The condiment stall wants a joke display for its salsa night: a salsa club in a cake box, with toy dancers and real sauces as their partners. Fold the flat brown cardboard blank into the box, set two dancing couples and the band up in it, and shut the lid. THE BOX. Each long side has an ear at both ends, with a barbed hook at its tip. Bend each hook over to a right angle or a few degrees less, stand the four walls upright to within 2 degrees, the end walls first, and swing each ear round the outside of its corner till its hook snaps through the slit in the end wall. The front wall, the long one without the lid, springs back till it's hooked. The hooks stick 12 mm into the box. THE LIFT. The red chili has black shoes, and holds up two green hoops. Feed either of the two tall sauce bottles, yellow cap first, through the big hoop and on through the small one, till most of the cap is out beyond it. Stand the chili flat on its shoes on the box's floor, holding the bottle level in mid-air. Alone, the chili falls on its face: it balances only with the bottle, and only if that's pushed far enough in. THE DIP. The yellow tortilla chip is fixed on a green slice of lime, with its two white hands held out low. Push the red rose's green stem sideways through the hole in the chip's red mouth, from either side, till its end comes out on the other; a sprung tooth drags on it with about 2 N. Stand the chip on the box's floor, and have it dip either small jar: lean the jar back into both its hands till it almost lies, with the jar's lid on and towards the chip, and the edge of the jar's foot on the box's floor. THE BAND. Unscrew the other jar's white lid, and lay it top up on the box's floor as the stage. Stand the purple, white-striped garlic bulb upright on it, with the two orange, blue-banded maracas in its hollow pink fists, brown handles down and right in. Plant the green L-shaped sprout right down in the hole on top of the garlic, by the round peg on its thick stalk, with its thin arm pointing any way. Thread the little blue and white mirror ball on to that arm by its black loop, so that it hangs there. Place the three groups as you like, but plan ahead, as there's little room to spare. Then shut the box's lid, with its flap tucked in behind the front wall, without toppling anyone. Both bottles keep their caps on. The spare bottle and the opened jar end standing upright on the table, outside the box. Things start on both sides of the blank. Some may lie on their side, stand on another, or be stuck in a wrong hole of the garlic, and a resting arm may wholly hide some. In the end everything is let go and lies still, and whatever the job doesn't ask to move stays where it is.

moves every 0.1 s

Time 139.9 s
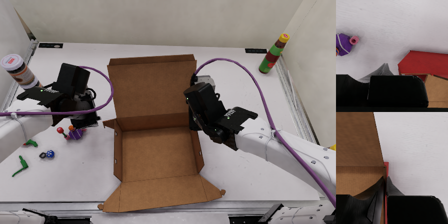C559 R528651337491573567599503511005 L450655331504590544594482529000

L493495496
L493495496
L493495497
L493495497
L494496497
L495498497
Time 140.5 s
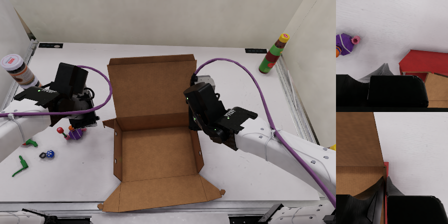C559 R528651337491573567599503510005 L450654331504590544594482528000

L496498497
L496498497
L496498497
L496498497
L496498497
L496499498
L497500498
L498502498
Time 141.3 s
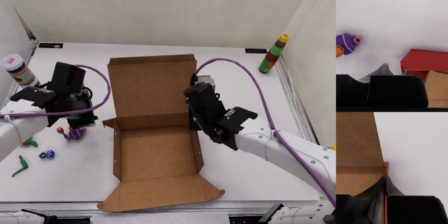C559 R528651337491573567599503510005 L449653331504589545594482528000

L499503498
L499503498
L499503498
L499503498
L499503498
L499503498
L499503498
L501504484501503499500
L504505469502506499500
L504503471502506499500
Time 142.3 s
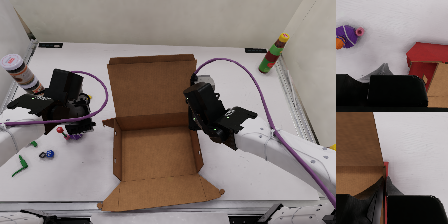C559 R528651337491573567599503510005 L448655324505590544595482526000

L511498472504508498500
L517500471504510498500
L517506471502509499500
L524504478502508499500
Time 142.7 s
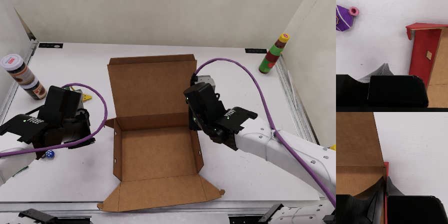C559 R528651337491573567599503510005 L451654315510588547596479518000

L530501487502505499500
L536504489501504499500
L533505491500502499500
L523504496
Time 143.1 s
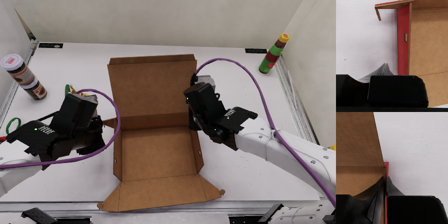C559 R528651337491573567599503510005 L460653311516587547597477509000

L517504501501497500500
L516503504501496501500
L516502506501496501500
L516501508502496500500
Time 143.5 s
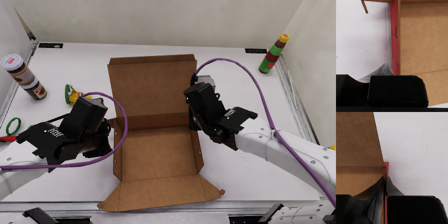C559 R528651337491573567599503510005 L465655309516588545597478509000

L514498510503496500500
L513497510503497500500
L514496510503497500500
L514497510503498500500
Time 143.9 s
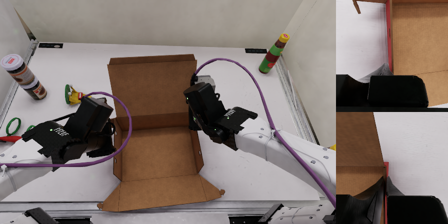C559 R528651337491573567599503510005 L467654309515588546597478510000

L514497509503498500500
L514497509502498499500
L514497508502498499500
L514497508502498498500
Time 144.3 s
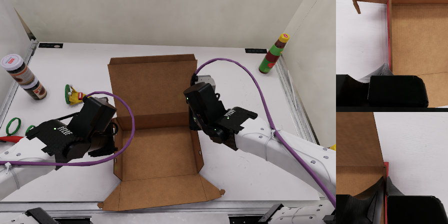C559 R528651337491573568600503510005 L467655310513588546597480511000

L514497508502498497500
L514497508502499497500
L514497508502499496500
L514497508502499497500
L514496507502499496500
L514496508502499496500
L514496508502499496500
L514496508502499497500
L514496508502499497500
L514496508502499497500
L514496507502499496500
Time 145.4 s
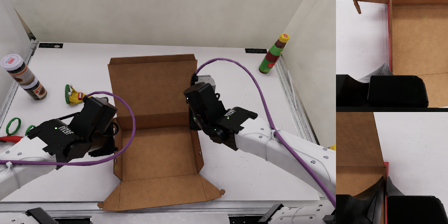C559 R528651337492573568600503510005 L467655310512588546598481511000

L514496508503499496500
L514496507503499496500
L513496507503499496500
L513496507503499496500
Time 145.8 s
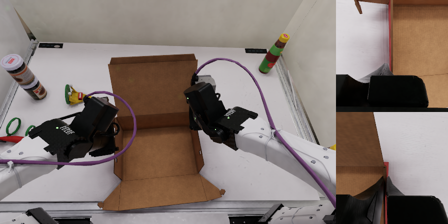C559 R529651337492573568600503509005 L467655310511588546598482512000

L513496507503500496500
L513496507502500496500
L513496507502500496500
L513496507502500496500
L513496507503500496500
L512496507503500496500
L512496506503500496500
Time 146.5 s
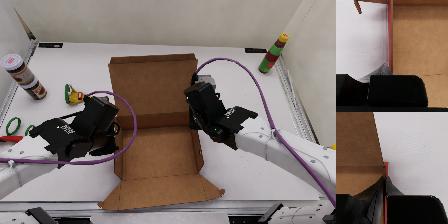C559 R529651337492573568600503509005 L468655310511588546598482512000

L511496506502500496500
L511496506502500496500
L511496506502500496500
L512496506503500496500
L511496506503500496500
L511496506502500496500
L509496506502500496500
L509496506502500496500
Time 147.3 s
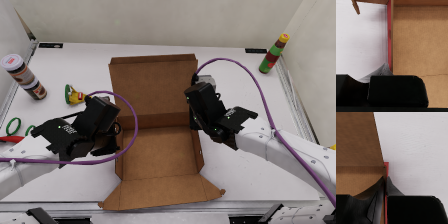C559 R529651337492573568600503509005 L468655310511588546598482512000

L509496506502500496500
L509496505502500496500
L511496506502500496500
L512496506503500496500
L512496506503500496500
L511496505503500496500
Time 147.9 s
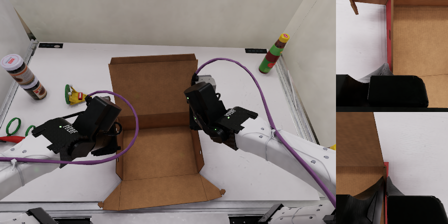C559 R529651337492573568600503509005 L469655310511588546597481512000

L510496505502500496500
L510496505502500496500
L510496505502500496500
L510496505502500496500
L510496505502500496500
L510496505502500497500
L509496505502500497500
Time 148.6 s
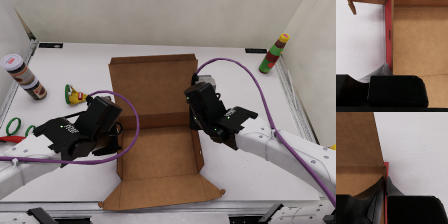C559 R529651337492573568600503509005 L469655311511588546597481513000

L507496505503500497500
L505496505503500497500
L505496505503500497500
L505497505503500497500
L505497505503500497500
L505496505503500497500
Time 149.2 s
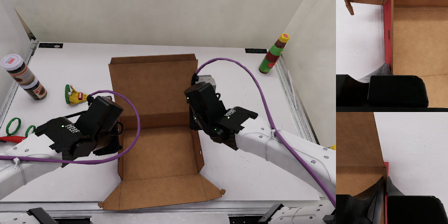C559 R529651337492573568600503509005 L470655311512588546597481512000

L504497504502500497500
L504497504502500498500
L504497504502500498500
L504497504502500498500
L504497504502500498500
L504497504502500498500
L504497504502500498500
L504497503
L503498502
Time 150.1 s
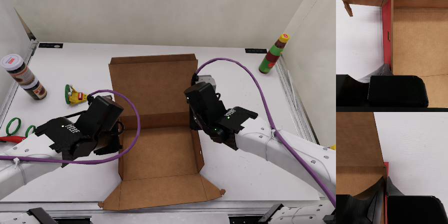C559 R529651337492573568600503509005 L470654311512587547597480512000

L502498502
L502498502
L502498502
L504498502
L505498502
L506498502
L507498502
L506498502
L505498502
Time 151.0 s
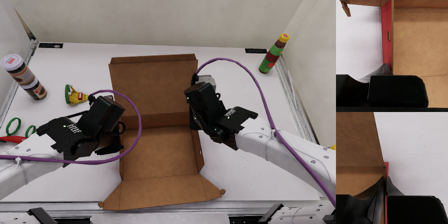C559 R529651337492573568600503509005 L471654311512587547597480512000

L504498502
L504498502
L504498502
L504498502
L504498502
L503498502
L503498502
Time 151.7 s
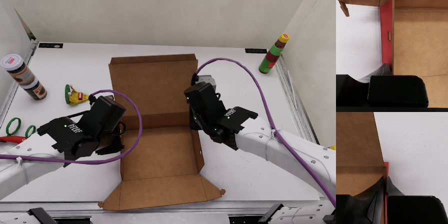C559 R529651337492573568600503509005 L472654311512587547597480512000

L502498502
L502498502
L502498502
L502498502
L502498502
L502498502
L502498502
hold
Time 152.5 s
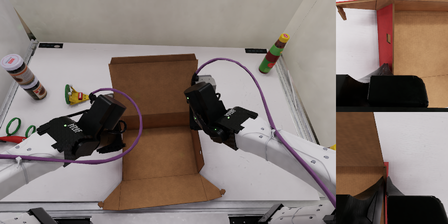C559 R529651337492573568600503509005 L473653313514586549597478512000

L497502497
L497503496
L497503496
L497503496
L497503497
L497503497
L497503497
L497503497
L497503497
L497503497
L491502498499500501500
L485501499500500500500
L483492499
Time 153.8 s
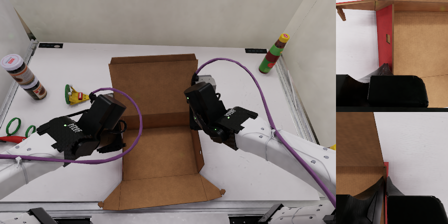C559 R529651337492573568600503509005 L473653313515586549596477512000

L483484498
L483474496
L483467495499500504500
L483466492498500505500
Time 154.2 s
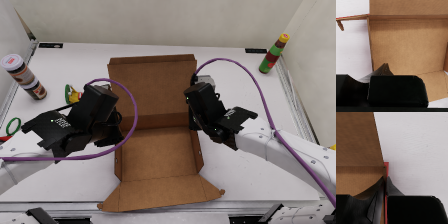C559 R528651337490573567599504511005 L475643316522582553595469510000

R502501500 L478472488495499507500
R505500501 L473490488496505512529
R505500501 L472503493497510515529
R505500501 L472510499501517516540
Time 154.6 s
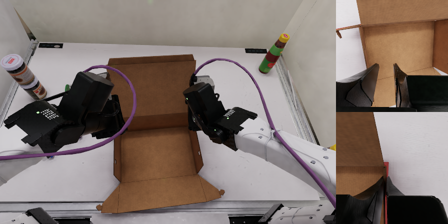C559 R527651337489573567599504511005 L475634317525580555595468503030

R505500501 L473510505504520517533
R505500501 L477509511507523516527
R505500501 L481510513508525516513
R505500501 L483513514508526515500
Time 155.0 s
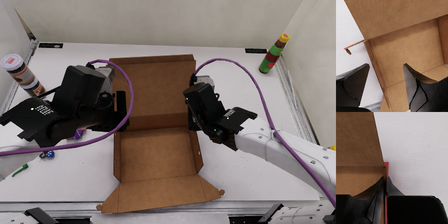C559 R527651337489573567599504511005 L474633322532575558595475480060

R504500501 L483518515508527516500
R504501501 L484522514507525515512
R503501500 L484525511506523515512
R503500500 L484526507504520513509
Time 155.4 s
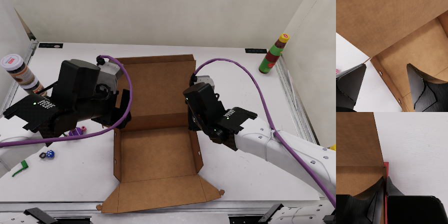C559 R527651337489573567599504511005 L474634328540571558589485457071

R503500500 L484525504503516512507
R503501500 L484524502502513511506
R503500500 L484524501501512511505
R503501500 L483525500499510511500
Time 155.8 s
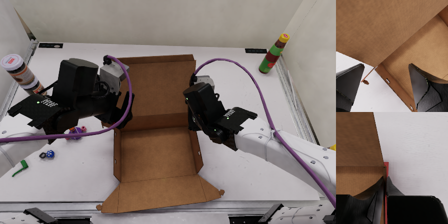C559 R527651337490573567599504511005 L474635331546568557582492444078

R503500500 L482526499498508510500
R503501500 L482526498498507510500
R502501500 L483524496497505509500
R502501500 L483523494496503508500
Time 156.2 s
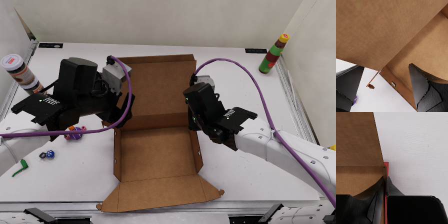C559 R527651337490573567599504510005 L474636333548567557578496438078

R502501500 L483522492495501508500
L483522491494500507500
L483522491494500507500
L483522491494500507500
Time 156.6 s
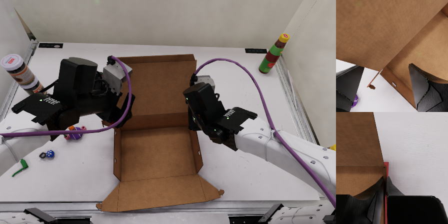C559 R528651337490573567599504510005 L474636333549567557578497437078

L483522491494499507500
L483521491493499507500
L483522491493499507500
L482521491493499507500
L482521491493499507500
L482520491494499507500
L482521491494499507500
L482521491494499507500
L482521491494499507500
L482521491494499507500
L482521491494499507500
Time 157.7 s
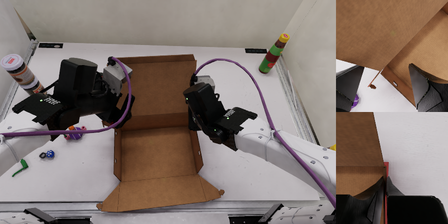C559 R528651337490573568599504510005 L473637333548567556577498436078

L484519491494499506500
L488514492494499505500
L493509493496499504500
L495506494497499503500
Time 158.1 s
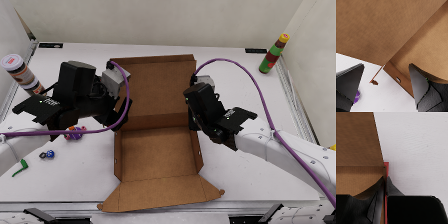C559 R528651337490573568599503510005 L471640332546570554577498437078

L495505495497499502500
L495505495497499502500
L496505495497499502500
L495505495497499502500
L495505496497499502500
L496505496497499502500
L496505496497499502500
L496505495497499502500
L496505496497499502500
L496505496497499502500
L496505496497499502500
L496505496497499502500
L496505496497499502500
L496504496497499502500
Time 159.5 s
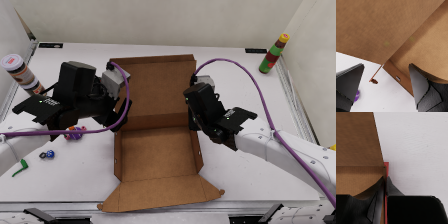C559 R528651337490573568599503510005 L470641331546571553577498436078

L497503498
L498501499
hold
L498499501
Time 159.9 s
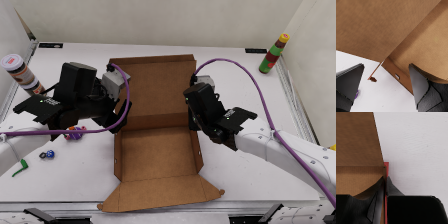C559 R528651337490573568599503510005 L470642330545573552577497437078

L499498502
L499498502
L499498502
L499498502
L499498502
L499498502
L499498502
L499498502
L499498502
L499498502
L500498501
L500498501
L500498501
L500498501
L501498501
L501498501
L501498501
L501498501
L498507498501499500500
L496516496
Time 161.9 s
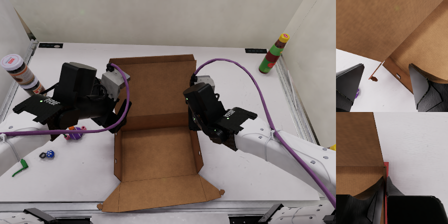C559 R528651337490573568599503510005 L469643330544573552578498437078

L496523496
L497525497
L500513502503499498500
L502508505504499498500
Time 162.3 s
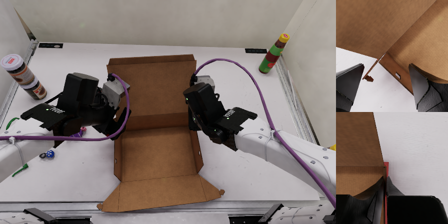C559 R528651337490573568599503510005 L468650328543575551578498438078

L502509505504499498500
L501509503503499498500
L501509501
L501506502
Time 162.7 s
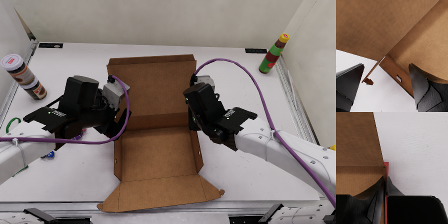C559 R528651337490573568599503510005 L468651329543573552578499438078

L502504499501498499500
L502505495501495499500
L502505491500494499500
L502503492500494499500
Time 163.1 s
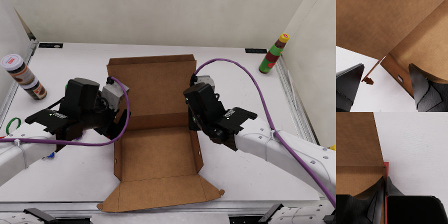C559 R528651337490573568599503510005 L467653328540575553581499441078

L505498493502491498492
L505495495503487497492
L505495495503481497485
L506494496503477496490
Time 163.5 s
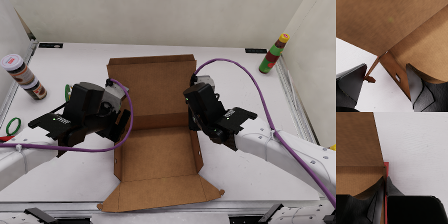C559 R528651337491573568599503510005 L467654328532575558587501451066

L505495498503477496487
L504495499503479495493
L504495499502481495490
L506495498502482495493
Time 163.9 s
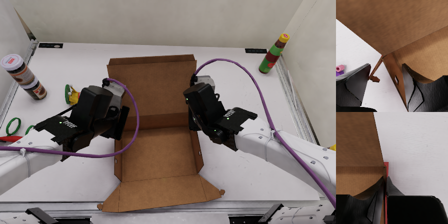C559 R528651337491573568599503510005 L466653328519574565595502470053

L507496498501483495489
L508496498501484495493
L507496499501484495489
L508496499501484495493
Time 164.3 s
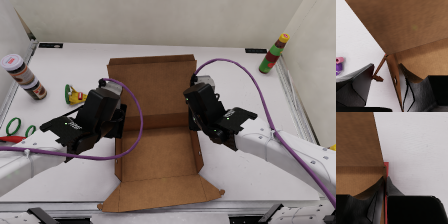C559 R528651337491573568599503510005 L466653329509573568599502485042

L508497499501482496485
L508497499501479496489
L508497499501483496492
L508495500502489495500
